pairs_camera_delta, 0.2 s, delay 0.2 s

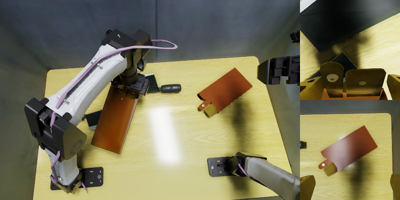R 353 -81 439, -3 -19 98, 100 -8 1, 88. L -71 -41 618, -2 38 92, 95 29 -11, 71. Camera 697, 0 -28 -96

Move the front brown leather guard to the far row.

R: position x=+0 y=+0 z=+0 grip=+1 | L: position x=-46 y=-11 z=-3 rotation rx=+1.1 ry=+3.2 rz=+22.3 grip=-10
